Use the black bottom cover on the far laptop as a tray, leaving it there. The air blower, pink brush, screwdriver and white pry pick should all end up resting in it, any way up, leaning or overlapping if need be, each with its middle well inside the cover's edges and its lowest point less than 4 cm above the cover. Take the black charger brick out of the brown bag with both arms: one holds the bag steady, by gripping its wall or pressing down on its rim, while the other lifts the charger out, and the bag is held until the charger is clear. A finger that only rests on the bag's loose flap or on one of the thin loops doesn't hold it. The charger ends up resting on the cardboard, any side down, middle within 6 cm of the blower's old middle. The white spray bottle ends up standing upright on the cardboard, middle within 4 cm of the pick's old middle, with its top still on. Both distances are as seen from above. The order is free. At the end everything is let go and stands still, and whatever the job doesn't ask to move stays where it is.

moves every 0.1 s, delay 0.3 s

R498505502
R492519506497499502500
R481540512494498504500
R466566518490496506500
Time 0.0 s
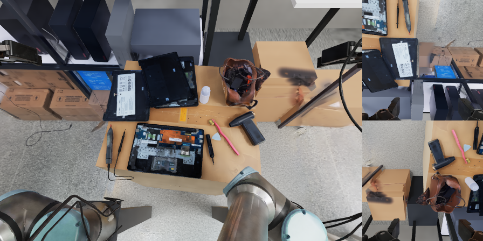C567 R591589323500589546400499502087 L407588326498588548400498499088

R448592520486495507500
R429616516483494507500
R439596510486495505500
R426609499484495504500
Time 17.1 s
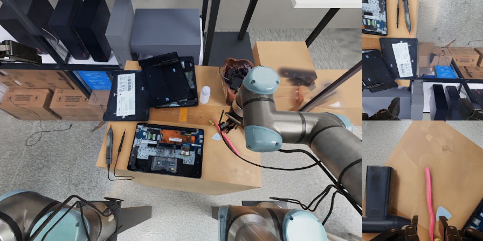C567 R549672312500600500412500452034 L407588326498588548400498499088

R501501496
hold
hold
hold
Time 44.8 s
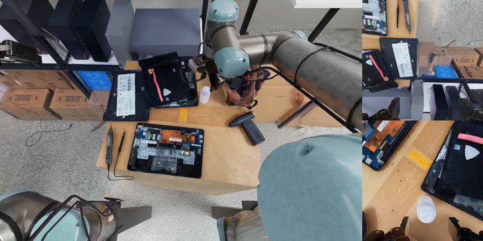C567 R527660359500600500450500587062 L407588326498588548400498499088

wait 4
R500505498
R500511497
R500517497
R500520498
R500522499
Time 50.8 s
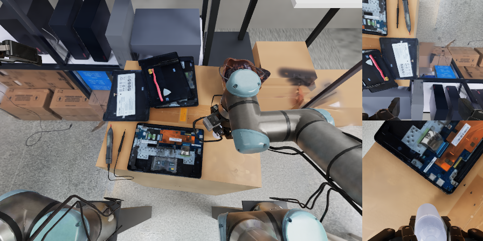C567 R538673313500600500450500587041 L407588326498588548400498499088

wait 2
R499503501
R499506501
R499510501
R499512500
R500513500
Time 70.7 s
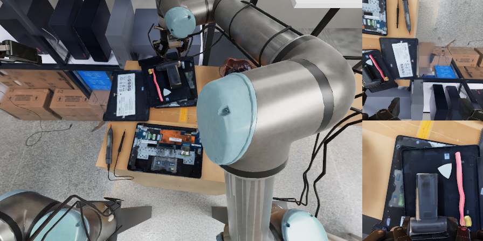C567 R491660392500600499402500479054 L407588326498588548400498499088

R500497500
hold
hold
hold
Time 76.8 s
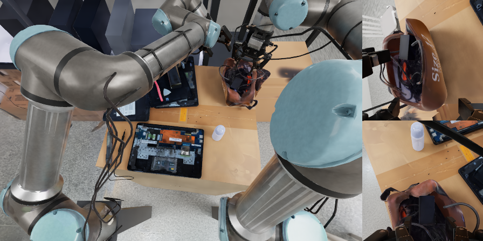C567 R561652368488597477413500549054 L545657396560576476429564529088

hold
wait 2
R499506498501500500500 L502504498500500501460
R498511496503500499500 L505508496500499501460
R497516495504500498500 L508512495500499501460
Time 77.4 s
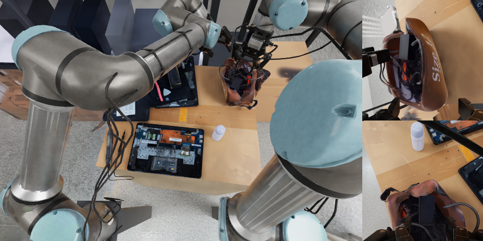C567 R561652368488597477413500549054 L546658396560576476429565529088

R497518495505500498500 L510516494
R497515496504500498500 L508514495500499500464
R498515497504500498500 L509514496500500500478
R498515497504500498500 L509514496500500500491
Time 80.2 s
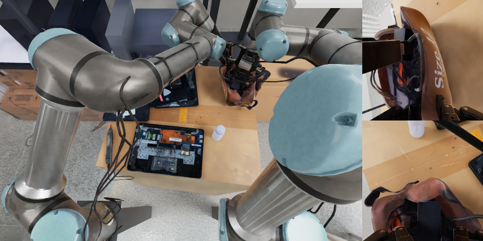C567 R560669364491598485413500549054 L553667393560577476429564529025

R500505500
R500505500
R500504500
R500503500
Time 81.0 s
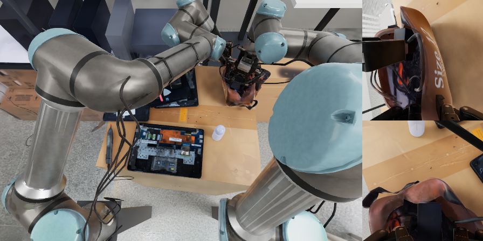C567 R559670364491598485413500549054 L553667393560577476429564529025

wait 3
R499499500500500500461
R499499500500500500461
R499499500500500500461
hold
R500500500500500500473
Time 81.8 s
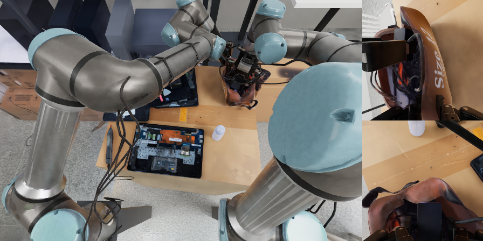C567 R559671364492598485413500549054 L553667393560577476429564529025

R500500500500500500480
R500497500500500500480
R500495500500500500480
R500489500
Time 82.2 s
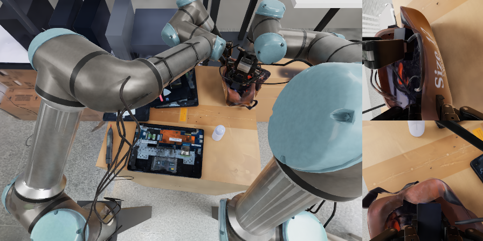C567 R559671364492598484413500549035 L553667393560577476429564529025

R500483500
R499479499
R498478497
R497477494
R496478492
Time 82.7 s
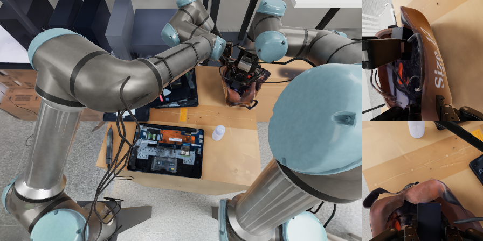C567 R559668364492598484413500549035 L553667393560577476429564529025

R495478490
R494478489
R493479489
R493479488
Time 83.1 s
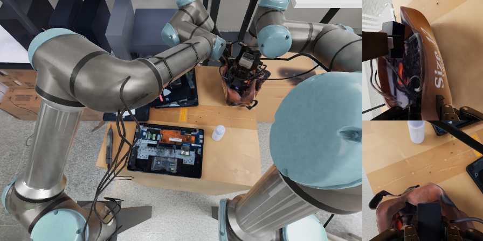C567 R558663363492598484413500549035 L553667393560577476429564529025

R492480487
R492480487
R492481486
R492482486
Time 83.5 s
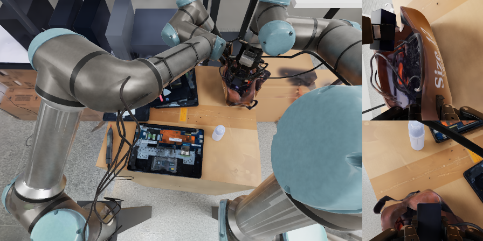C567 R557658360492598484413500549035 L553667393560577476429564529025

R494486489
R495491492
R497495495
R498497497
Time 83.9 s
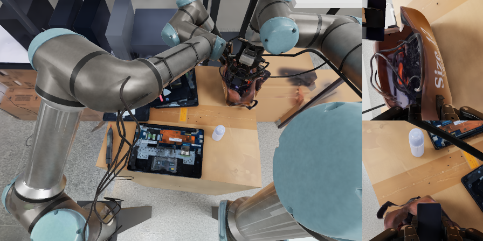C567 R555653357492598484413500549035 L553667393560577476429564529025

R499498498
hold
hold
hold
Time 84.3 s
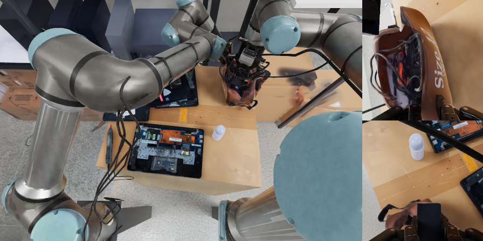C567 R554652356492598484413500549035 L553667393560577476429564529025

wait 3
R508499485
R524497450
R536499416
R537501407
R528502425
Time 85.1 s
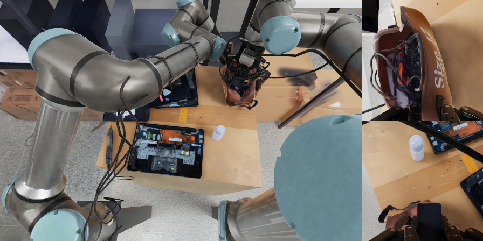C567 R555652353491598484413500549035 L553667393560577476429564529025

R517503450
R509503472
R505502487
R502501495
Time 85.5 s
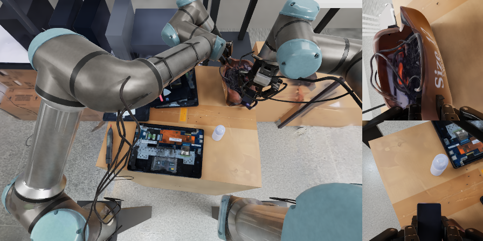C567 R563652332491598484413500549035 L553667393560577476429564529025

hold
R499499504
R499499506
R499499506
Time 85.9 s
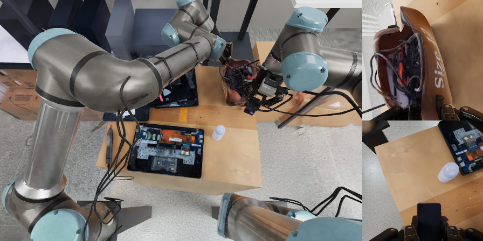C567 R565652329492598484413500549035 L553667393560577476429564529025

R499500505
R499500503
hold
hold
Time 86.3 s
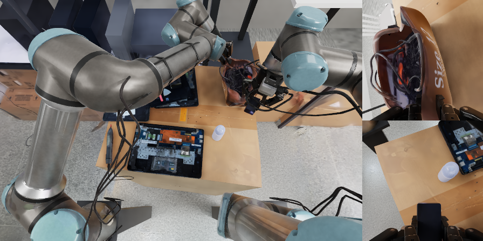C567 R564652330492598485413500549035 L553667393560577476429564529025

hold
hold
hold
R502510497
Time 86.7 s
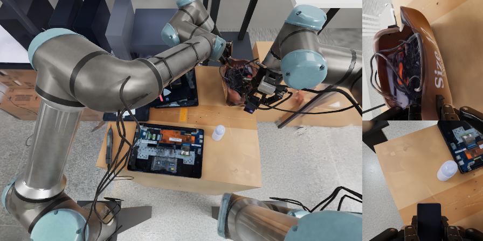C567 R564652330492598484413500549035 L553667393560577476429564529025

R505534493
R509563487
R512587478
R512596471
R509583470
R506559476
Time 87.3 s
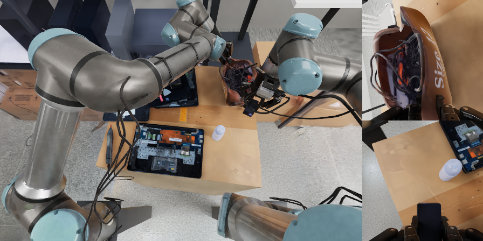C567 R566664328491598485413500549035 L553667393560577476429564529025

R503536484
R502519491
R501509496
R501504498
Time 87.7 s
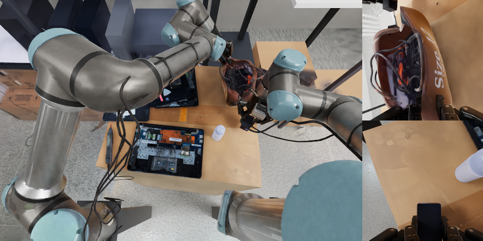C567 R567680322491598485413500549035 L553667393560577476429564529025

R501502499
hold
hold
hold
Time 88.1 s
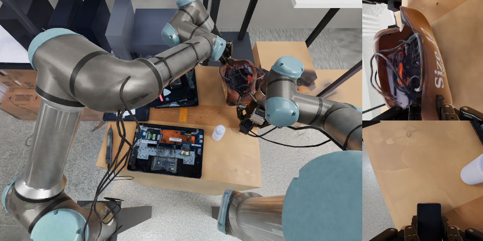C567 R568682321491598485413500549035 L553667393560577476429564529025

R500503501
R500506501
R500509501
R500511500
R500512500
R500512500
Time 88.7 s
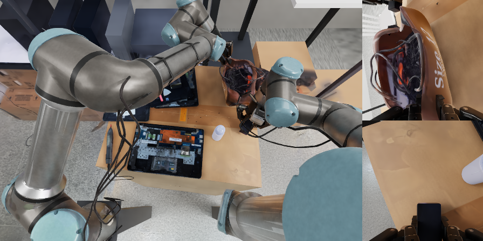C567 R568683321492598484413500549035 L553667393560577476429564529025

R500510500
R500509500
R499506500500500500516 L500500500500500500520
R499504500500500500516 L500500500500500500520
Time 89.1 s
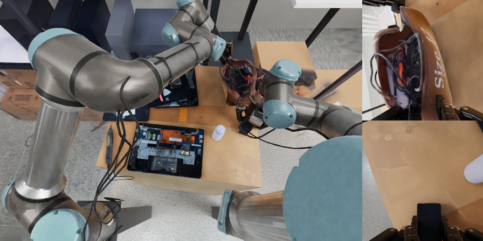C567 R568686321492598484413500549035 L553667393560577476429564529025

R499502500500500500516 L500500500500500500520
R499501500500500500516 L500500500499500500520
R499498500500500500513 L496496501499500500518
R499496500 L493492502
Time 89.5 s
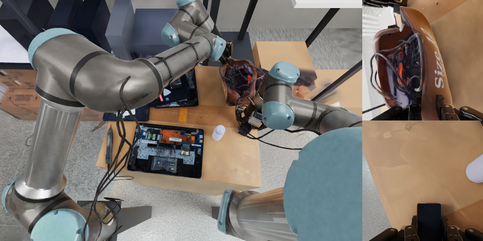C567 R568688321492598484413500549038 L553667393560577476429564529028

R500495500 L493491503
R500490500 L491487504
R500485501 L490483505
R500481501501500500537 L489480505501500499540
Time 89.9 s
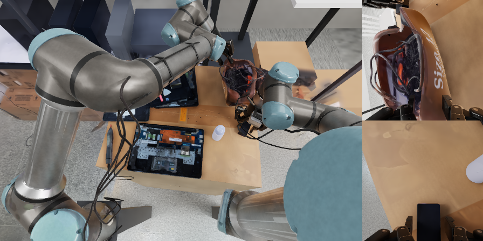C567 R568688321492598484413500549051 L552667393559577476429564528045

R500479501501500500537 L487479506501500499540
R500477501501500500537 L487478506501500500540
R500477501500500500537 L486478506501500500540
R500477501500500500525 L486478506501500500531
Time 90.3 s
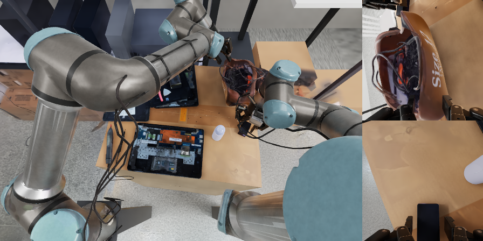C567 R568684321492598484413500549051 L549664394559577475429564528045

R500476501500500500510 L486478507501500500517
R500482501 L489483505
R500487500 L492487504
R500492500 L495491503
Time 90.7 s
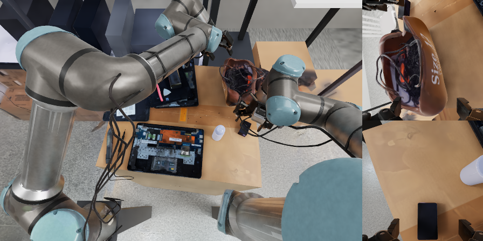C567 R568679321492598484413500549088 L546660395559577476429564528085

R500495500 L497493502
R500497501 L498494502
R500497501 L499495501
R500498501 L500497501
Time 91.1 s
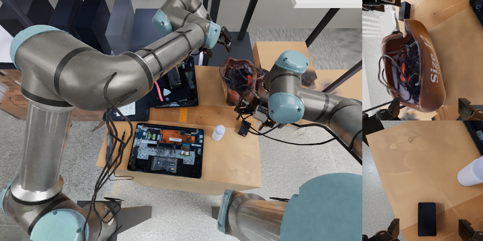C567 R568676321492598484413500549088 L545658396559577476429564528088

hold
hold
hold
hold
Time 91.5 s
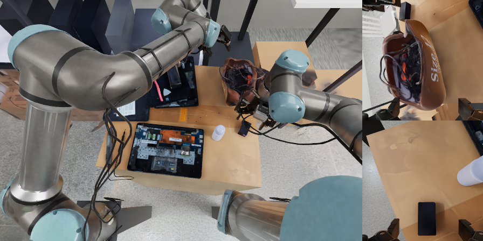C567 R568676321492598485413500549088 L544657396559577476429564529088

hold
hold
hold
hold
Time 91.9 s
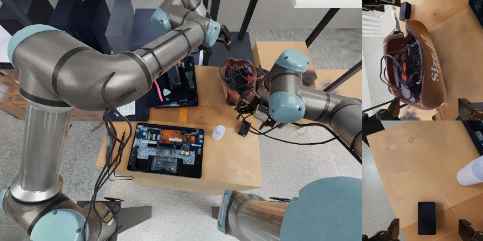C567 R568676321492598485413500549088 L544656396559577476429564529088

hold
hold
hold
hold
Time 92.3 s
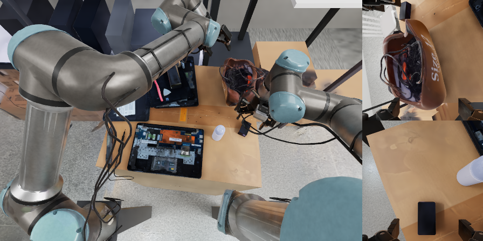C567 R568676321492598485413500549088 L544656397560577476429564529088

hold
hold
hold
hold
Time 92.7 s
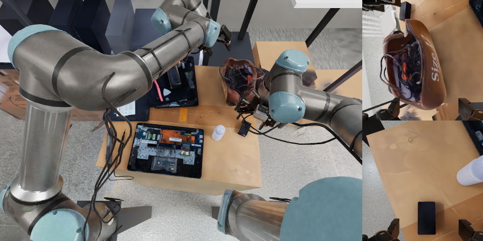C567 R568676321492598485413500549088 L544657396559577476429564529088

done
